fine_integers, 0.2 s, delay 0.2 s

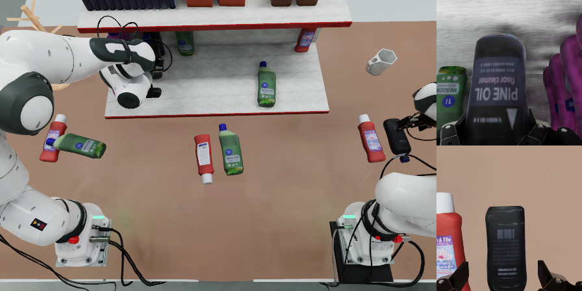R 340 -741 94, 4 1 -100, 3 -100 -1, 89. L 654 307 147, 87 2 -49, -2 100 0, 71. Camera -94 15 1044, 36 0 -93, 0 -100 0
34014,-74143,9409,-31272,-432,-695,8860,65384,30670,14748,-206,20781,133,7148

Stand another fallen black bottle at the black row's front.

34115,-74223,9129,-31257,-439,-673,8860,65368,30675,14847,-220,20757,124,3249
